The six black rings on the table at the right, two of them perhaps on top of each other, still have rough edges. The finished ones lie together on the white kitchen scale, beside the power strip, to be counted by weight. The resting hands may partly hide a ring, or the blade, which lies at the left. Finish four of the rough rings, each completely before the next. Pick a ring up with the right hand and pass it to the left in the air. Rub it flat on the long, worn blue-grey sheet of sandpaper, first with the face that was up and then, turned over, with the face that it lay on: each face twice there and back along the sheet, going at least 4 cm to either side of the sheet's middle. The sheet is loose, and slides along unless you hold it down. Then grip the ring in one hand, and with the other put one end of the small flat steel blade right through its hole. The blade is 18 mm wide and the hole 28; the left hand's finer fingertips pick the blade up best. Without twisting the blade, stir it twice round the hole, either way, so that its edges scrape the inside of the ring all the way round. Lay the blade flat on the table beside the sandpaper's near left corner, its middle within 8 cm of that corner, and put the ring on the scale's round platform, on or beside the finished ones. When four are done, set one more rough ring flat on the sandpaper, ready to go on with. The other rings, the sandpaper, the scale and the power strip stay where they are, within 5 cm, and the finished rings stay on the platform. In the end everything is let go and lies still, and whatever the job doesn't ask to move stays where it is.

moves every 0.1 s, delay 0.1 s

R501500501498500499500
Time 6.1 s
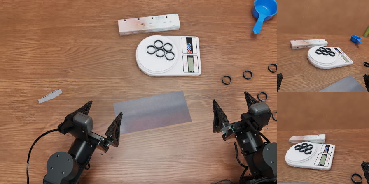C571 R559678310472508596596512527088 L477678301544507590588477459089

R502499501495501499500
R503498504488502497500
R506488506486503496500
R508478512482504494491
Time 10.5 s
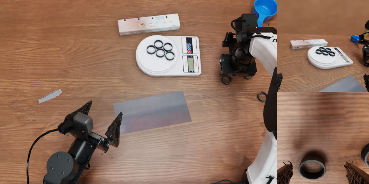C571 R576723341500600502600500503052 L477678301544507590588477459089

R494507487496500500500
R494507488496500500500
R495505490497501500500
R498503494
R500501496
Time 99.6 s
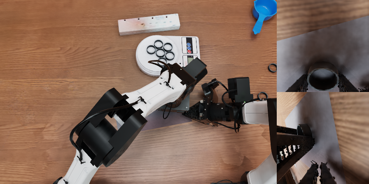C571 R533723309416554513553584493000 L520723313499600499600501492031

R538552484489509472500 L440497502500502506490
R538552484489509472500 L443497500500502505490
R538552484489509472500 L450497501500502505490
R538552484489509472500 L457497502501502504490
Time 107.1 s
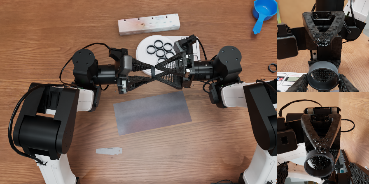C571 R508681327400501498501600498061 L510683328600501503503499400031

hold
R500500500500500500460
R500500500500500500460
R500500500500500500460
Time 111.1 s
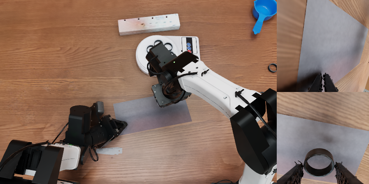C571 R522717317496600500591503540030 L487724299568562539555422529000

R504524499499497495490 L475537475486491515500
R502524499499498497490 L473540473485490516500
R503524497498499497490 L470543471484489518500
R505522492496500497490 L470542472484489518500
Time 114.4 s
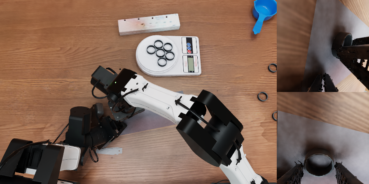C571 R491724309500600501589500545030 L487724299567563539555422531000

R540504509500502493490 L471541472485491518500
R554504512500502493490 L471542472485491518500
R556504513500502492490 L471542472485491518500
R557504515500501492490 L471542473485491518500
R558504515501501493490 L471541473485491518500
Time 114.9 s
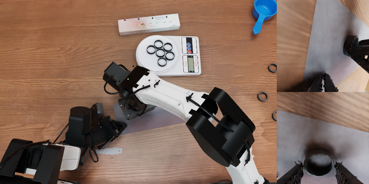C571 R499724310500600500590501544031 L487724299567563539555422531000

R556502514501502492490 L471540473486491518500
R559501515501502491490 L471541473485491518500
R559502515502501492490 L471541473485491518500
R554499514502501493490 L471542473485491518500
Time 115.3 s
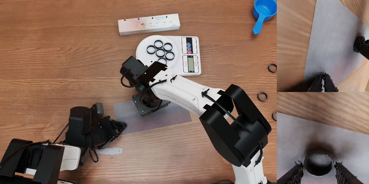C571 R512724314499600499590501544031 L487724299567563539555422531000

R557501514502501492490 L471542472485491518500
R558500515502501493490 L471541472485491518500
R553499513502501493490 L471540473486491518500
R526497506501501497490 L471541473485491518500
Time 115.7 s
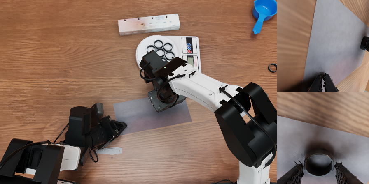C571 R524724317500600499590501543031 L487724299567563539555422531000

R497495498500500502490 L471542473485491518500
R479493494499501506490 L471541473485491518500
R479494494499501506490 L471541473485491518500
R471494492499501506490 L471541473485491518500
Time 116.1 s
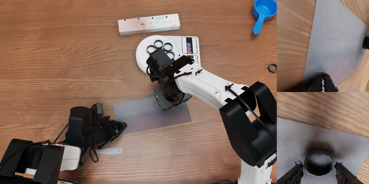C571 R525724317502600500590499543031 L487724299567563539555422531000

R461493490498501507490 L471542472485491518500
R452492488498501508490 L471541472485490518500
R455494492498502507490 L471541473485491518500
R460494495499504505490 L471541473485491518500
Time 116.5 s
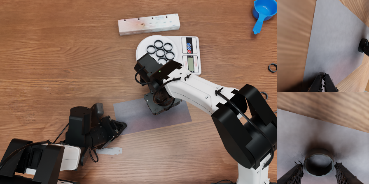C571 R515724313499600499589501546031 L487724299567563539555422531000

R462495496499504504490 L471542473485490518500
R460496495499504504490 L471542472485491518500
R459498494499503505490 L471541473485491518500
R458499493498503505490 L471540474486491518500
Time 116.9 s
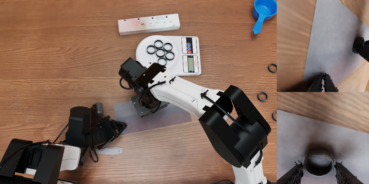C571 R506724312500600500589500545031 L487724299567563539555422531000

R457499491498503505490 L471541473486491518500
R455499490497503505490 L471541473485491518500
R455499488497503505490 L471540474486491518500
R458501488497503505490 L471540474486491518500
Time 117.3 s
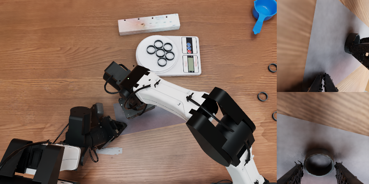C571 R497724311501600501589499545031 L487724299567563539555422531000

R462500489497503506490 L471541473485491518500
R486502494497502501490 L471541473485491518500
R508504499498502497490 L471542472485491518500
R525504503499502493490 L471542472485491518500
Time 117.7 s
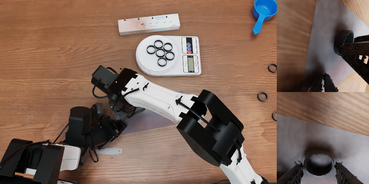C571 R491724310500600502590499544031 L487724299567563539555422531000

R525504504499502493490 L471541473485491518500
R537504505499501493490 L471540473486491518500
R551503509499501493490 L471541473486491518500
R563503512498502493490 L471541473485491518500
R551503511499501493490 L471540474486491518500
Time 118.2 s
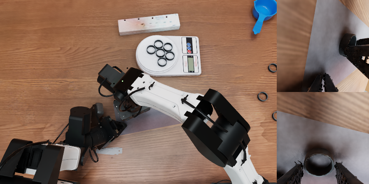C571 R499724311500600500590500544031 L487724299567563539555422531000

R550501512501500493490 L471540473486491518500
R553499513501500493490 L471542472485491518500
R561499515501501493490 L471541473485491518500
R551498514502501493490 L471541474485491518500
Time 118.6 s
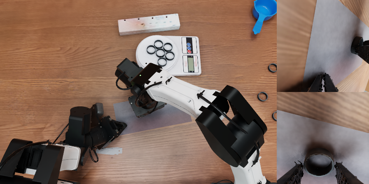C571 R510724313500600498590500544031 L487724299567563539555422531000

R543500512502500493490 L471541473485491518500
R538500511502500494490 L471542472485491518500
R539500511502501494490 L471542472485491518500
R539499511502502494490 L471541473485491518500
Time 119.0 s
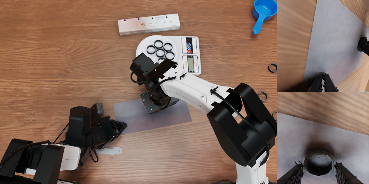C571 R517724315500600498590500545031 L487724299567563539555422531000

R536499510503501494490 L471540473486491518500
R533499509503501494490 L471541473485491518500
R531499508502502493490 L471542473485491518500
R530497508502502493490 L471541473485491518500
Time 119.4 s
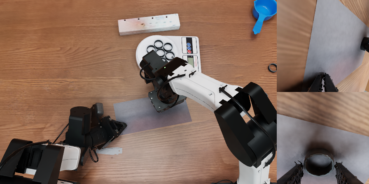C571 R521724316501600498589500545031 L487724299567563539555422531000

R529496508502502494490 L471541473485491518500
R531496509503502494490 L471541473485491518500
R527496508503502494490 L471541472485491518500
R522496507503502494490 L471541473485491518500
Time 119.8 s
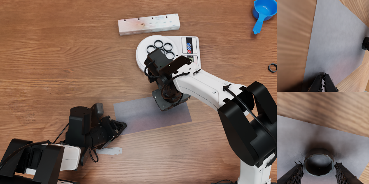C571 R525724317501600498589500545031 L487724299567563539555422531000

R519496506503502495490 L471542472485491518500
R518496506503502495490 L471542472485491518500
R500500500500500500490 L471541473485491518500
L471540473486491518500
L471541473485491518500
R503500500 L471542473485491518500
R503500500 L471542472485491518500
R503500500 L471541473485491518500
R502500500 L471540473486491518500
L471541473486491518500
L471541473485491518500
L471540474486491518500
L471540473486491518500
L471541472485491518500
L471541473485491518500
R501498501 L471542473485491518500
R501496501 L471542472485491518500
R500490501 L474537475487492516500
R500484501501501501490 L478531478489493514500
R499476502 L488520485492497508500
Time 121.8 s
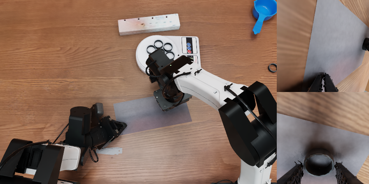C571 R526724316503600497589499545031 L487724299567563539555422531000

R496469506504502503490 L498508491496501502500
R491464511505504507490 L502494494498503500500
R486460516507505511490 L506481496500504498500
R484462515507507515490 L504471497504507501514
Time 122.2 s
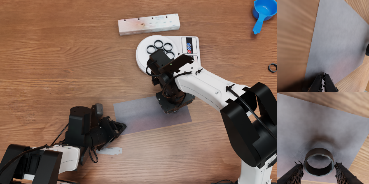C571 R528721314505600494590498544031 L487723296566566536556425535000

R484465512505509517490 L502464503508510504507
R482468509503510519490 L500468503513517511505
R481471506501511521490 L497475502517523517500
R480473505501511522490 L494485500520528522505
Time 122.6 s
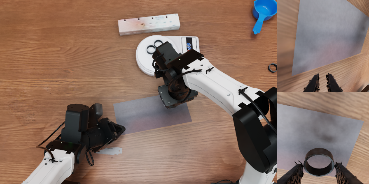C571 R526716316493600495593508536030 L486715293564571530566429526008

R481475501500511523490 L492491499522530524500
R481475499499510523490 L491494499521533525507
R481475499498510523490 L490495498520534525505
R481474500498509524490 L490496500519536524507
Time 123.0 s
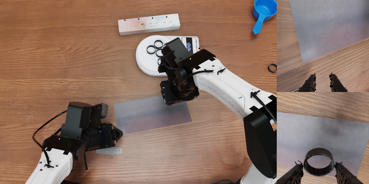C571 R522713316475597496593525525031 L483714289554582522584446495016

R481473499498509524490 L490496500518537523505
R481472499497508524490 L490496499516538523507
R480471499497508525490 L490497498514538522505
R480471499497507525490 L490498499512539521507
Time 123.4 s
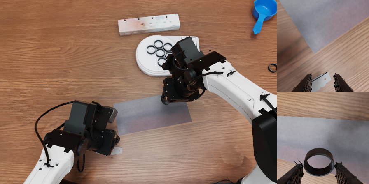C571 R519711317458590496589542515030 L479713286541590515585468459025

R481471497497506525490 L490498498510539520505
R481470498497506525490 L490499498508540520507
R481469498497505525490 L491499498507540519505
R482468497497504524490 L491499498506541518506
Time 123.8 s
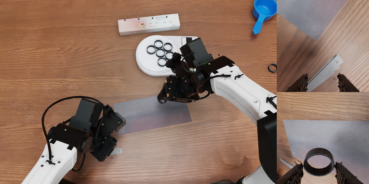C571 R516708317441581497580559507031 L476713283527596508567488427033

R483468497497503523490 L490499497505541518500
R485469497498502522490 L490499497503541517506
R486470498498502520490 L490499497502541516500
R488471497499501517490 L492500498501538514505
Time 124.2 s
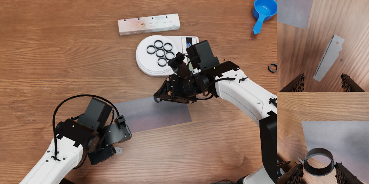C571 R513706317430571497571571502031 L473713280513599503540497408040

R489472497499500515490 L493501499500535513500
R491473498501500513490 L495506501500526509500
R493475500502500511490 L497510503500518506500
R494476500502500509490 L499508502500510504500
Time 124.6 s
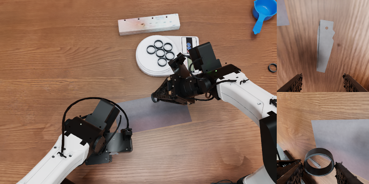C571 R511704316423564497564577498031 L471714279502600501510501400043

R495477500502499508490 L500507499499506503500
R496478500503499507490 L499506498498504502500
R496478501503499507490 L499505498497503501500
R496479501503499507490 L499506497497502501500
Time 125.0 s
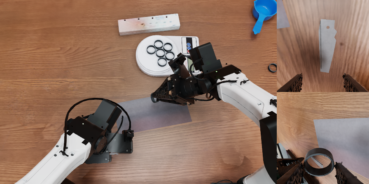C571 R511703316422562496562578497031 L471715279500600502504502400043

R496482501503499506490 L500505497497502501500
R497489500502499504490 L500504498
R499495500 L500503498
L500502499
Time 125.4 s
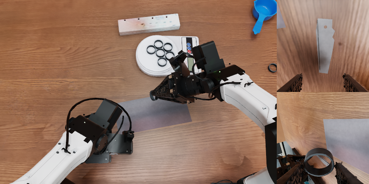C571 R510699316419558497558581500031 L471716279499600500503500400043

hold
hold
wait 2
L500508499
L499515499
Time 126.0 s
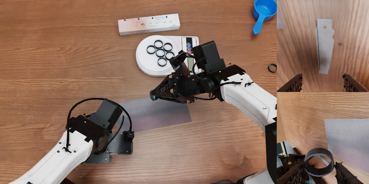C571 R510699316418558497558582500031 L471717279499600500502500400043

L498520497
L498522497
L498520497
L498517497
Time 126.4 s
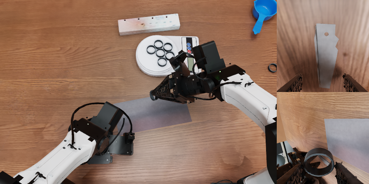C571 R510699316418558497558582500031 L471723279499600501502501400043

L499510498
L499506498
L499506498
L499506498
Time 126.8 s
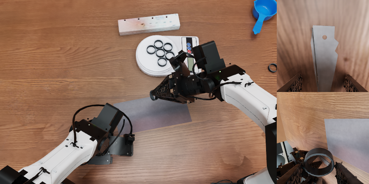C571 R510699316418558497558582500031 L471725279499600500501500400043

L499507498
L499506498
L498506498
L499506498
L499505498
L499504498
L499503498499499500460
L499504498499499500460
L497503498499498501481
L497503497499498501484
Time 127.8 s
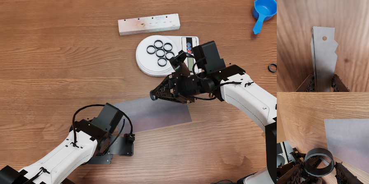C571 R510699316419558497558581500031 L471725279500600500501500400017

L497503497499499501484
L497503497499499501484
L497496497
L497489497
L502477504499498497490
L508465515501498493490
L524468539503497482490
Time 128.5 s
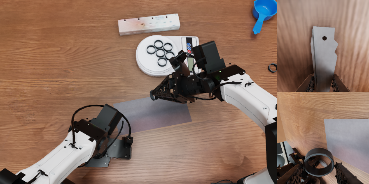C571 R510699316419558497558581500031 L469721277498600495502495400017

L534476552503497473490
L540485557500499466490
L544487559500501462490
L548485560502502459490
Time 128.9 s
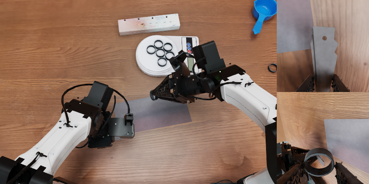C571 R510699316419558497558581500031 L477718291522598496506495400017

L549482560505503458490
L544481552506503462490
L538480544506502466490
L531478530504502475490
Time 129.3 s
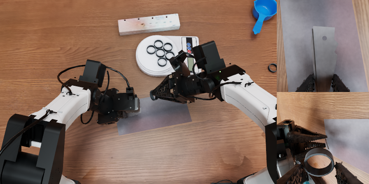C571 R510699316419558497558581500031 L491717311558581500503497400017

L526476521503501482490
L521475515503500489490
L518476512502500493490
L514481509501500495490
